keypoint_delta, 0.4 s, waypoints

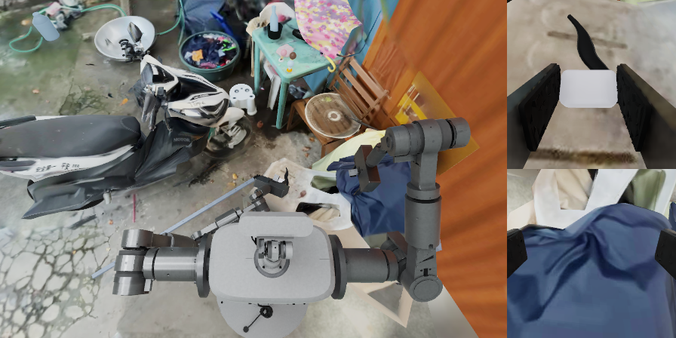R 434 1050 492, -1 100 -1, 1 1 100, 94. L 144 1340 643, 47 68 57, 86 -18 -48, 38. Camera 1843, -1 88 47, 100 1 0

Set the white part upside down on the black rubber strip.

R500500500500500500500500500 L457464500521448510593452469
